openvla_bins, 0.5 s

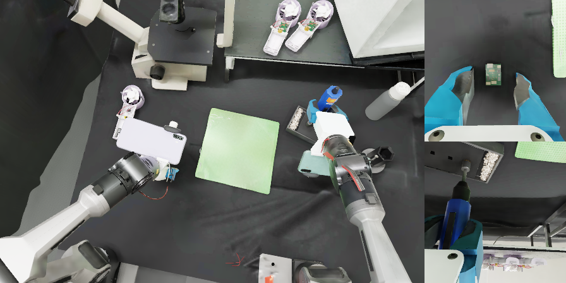R 295 -95 820, 8 -46 89, -100 -8 5, 31. L -137 73 890, 9 2 100, 96 27 -9, 46. Camera 881, 0 -33 -94

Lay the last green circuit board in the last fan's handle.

128 129 129 127 128 128 0 128 126 126 128 128 126 0
